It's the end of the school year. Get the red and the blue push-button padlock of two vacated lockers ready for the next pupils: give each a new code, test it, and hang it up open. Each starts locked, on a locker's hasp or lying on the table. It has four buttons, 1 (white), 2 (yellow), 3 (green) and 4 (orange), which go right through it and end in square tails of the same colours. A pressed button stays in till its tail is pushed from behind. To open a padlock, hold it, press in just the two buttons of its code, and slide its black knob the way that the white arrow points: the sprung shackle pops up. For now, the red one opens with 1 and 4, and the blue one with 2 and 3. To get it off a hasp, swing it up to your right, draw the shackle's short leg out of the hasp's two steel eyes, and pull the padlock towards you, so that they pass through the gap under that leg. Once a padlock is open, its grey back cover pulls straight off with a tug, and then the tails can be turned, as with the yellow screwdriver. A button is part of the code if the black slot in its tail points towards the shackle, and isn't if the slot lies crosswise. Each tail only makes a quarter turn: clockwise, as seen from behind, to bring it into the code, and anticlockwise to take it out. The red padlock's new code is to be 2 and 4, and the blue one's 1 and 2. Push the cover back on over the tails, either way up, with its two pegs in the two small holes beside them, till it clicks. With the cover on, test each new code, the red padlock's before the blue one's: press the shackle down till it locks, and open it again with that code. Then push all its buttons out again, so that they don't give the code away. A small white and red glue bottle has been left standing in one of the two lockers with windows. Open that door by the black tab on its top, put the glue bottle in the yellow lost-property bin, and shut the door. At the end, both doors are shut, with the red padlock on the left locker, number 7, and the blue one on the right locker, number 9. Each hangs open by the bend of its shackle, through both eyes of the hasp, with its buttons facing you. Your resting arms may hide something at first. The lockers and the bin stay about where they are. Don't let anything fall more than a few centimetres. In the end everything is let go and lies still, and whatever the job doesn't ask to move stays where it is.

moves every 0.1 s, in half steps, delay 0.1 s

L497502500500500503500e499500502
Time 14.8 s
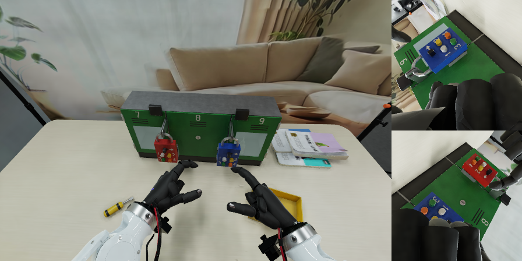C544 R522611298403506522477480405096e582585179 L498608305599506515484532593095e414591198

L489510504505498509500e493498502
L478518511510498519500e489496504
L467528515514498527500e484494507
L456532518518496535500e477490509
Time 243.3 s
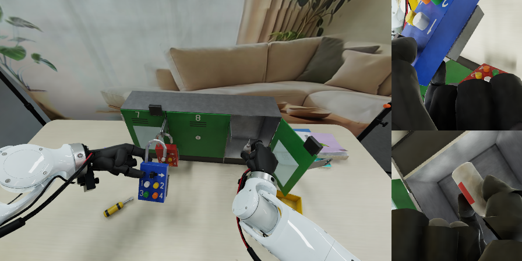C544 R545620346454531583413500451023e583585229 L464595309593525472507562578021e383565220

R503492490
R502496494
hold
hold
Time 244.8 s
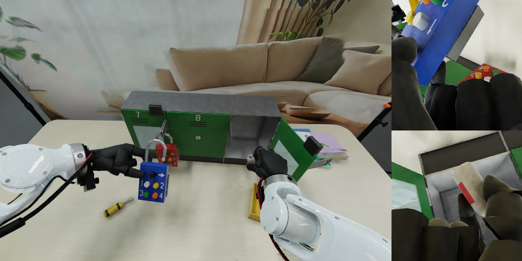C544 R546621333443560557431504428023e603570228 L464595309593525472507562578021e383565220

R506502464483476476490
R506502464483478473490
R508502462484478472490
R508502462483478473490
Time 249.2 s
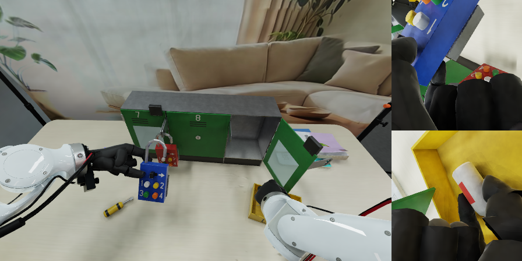C544 R564644305530595489488492401023e607552243 L464595309593525472507562578021e383565220

R504500498
R507498498500500500520
R504496498500500500513
R501496498500500500506
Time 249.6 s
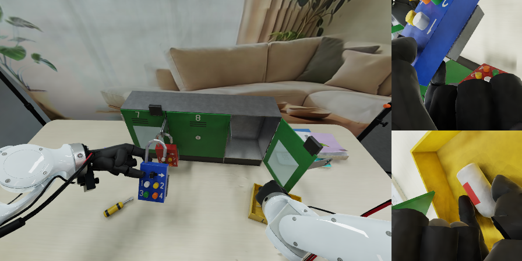C544 R565644304530595488488492401034e607552242 L464595309593525472507562578021e383565220

hold
hold
hold
R500474500
R500450500
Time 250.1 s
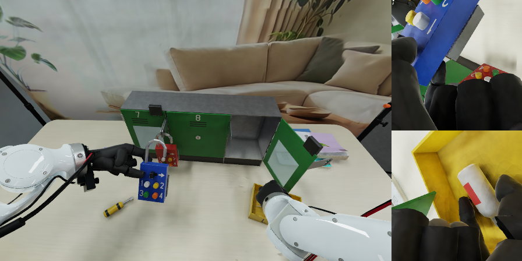C544 R565643304530595488488491401039e608551242 L464595309593525472507562578021e383565220

R501434498499496502500
R504432493496494505500
R511428480494488511507
R519424471490482515507
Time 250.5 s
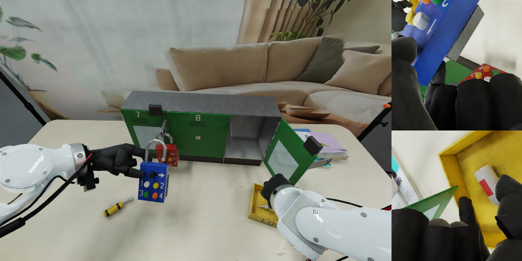C544 R566631302528595486492488401041e613544237 L464595309593525472507562578021e383565220

R531416463485486519509
R535408464479490522507
R539406472480498525510
R541406482481504526508
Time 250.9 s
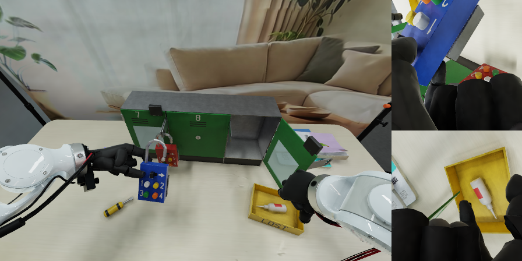C544 R571615293515595474504473404052e621532221 L464595309593525472507562578021e383565220

R540412489482510524509
R542416496484514523507
R539422503485516524510
R538426508485520524507
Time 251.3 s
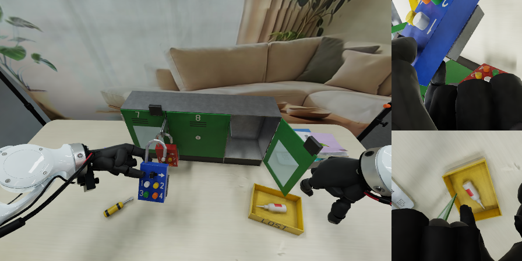C544 R578598289495591459505459409064e623526209 L464595309593525472507562578021e383565220

R537432512488522527509
R534436518491522526507
R532444524496522527510
R528448529500522528508
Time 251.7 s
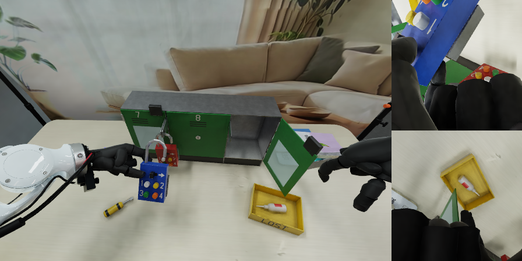C544 R584585291471583453501451413076e623525206 L464595309593525472507562578021e383565220

R528460536504518529509
R522468542510514529507
R513484534511508522509
R506496521510502513507
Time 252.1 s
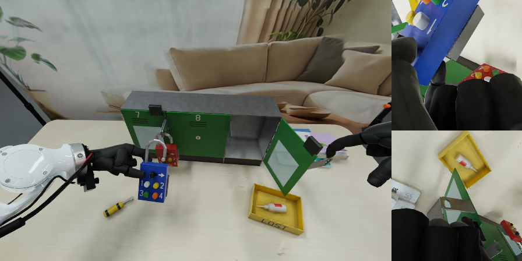C544 R588577298450577460502455411088e623525206 L464595309593525472507562578021e383565220

R501502514508500509500
R501504514506500508500
R501504514506500508500
R501502514506500508500
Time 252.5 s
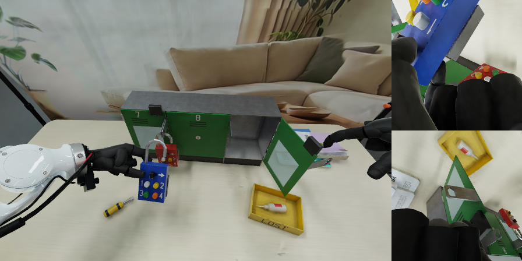C544 R588577302444576465505461408093e623525206 L464595309593525472507562578020e383565220

R501502508503500505500
hold
hold
hold
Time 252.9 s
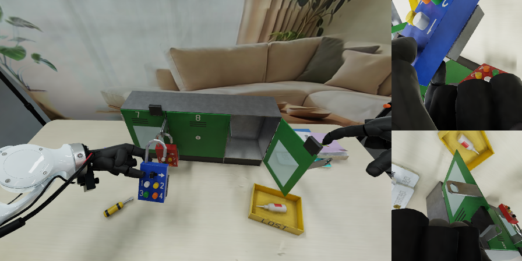C544 R588577303442575467506463407093e623525206 L464595309593525472507562578020e383565220

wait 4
R471500491
R442500486
R433500481
R432500485
R428500490
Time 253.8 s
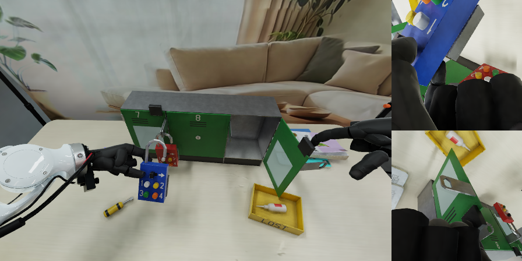C544 R578577301442574467505463407093e623525205 L464595309593525472507562578020e383565220

R453500495
R455500502
R446498509
R432498516
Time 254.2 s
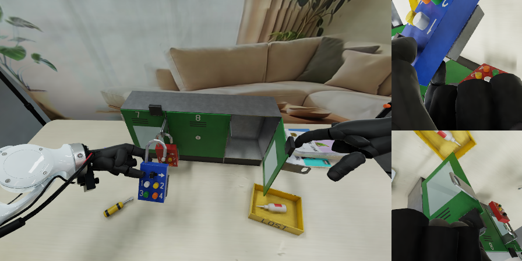C544 R568577301442574467505463407093e623526208 L464595309593525472507562578020e383565220

R435498522
R439496530
R441496537
R447496545
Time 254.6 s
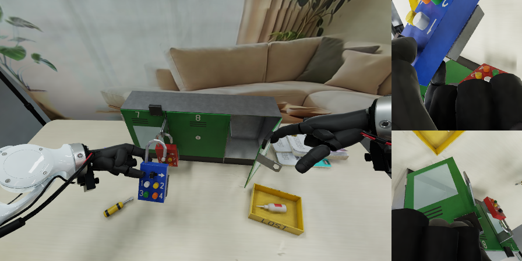C544 R555577306442574467505463407093e622527218 L464595309593525472507562578020e383565220

R455496548
R461496553
R466496557
R473496564
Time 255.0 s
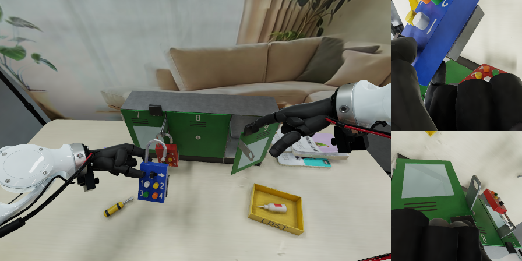C544 R546577316442574466506463407093e619529230 L464595309593525472507562578020e383565220

R481496564
R490496541
R497496526
R501498524
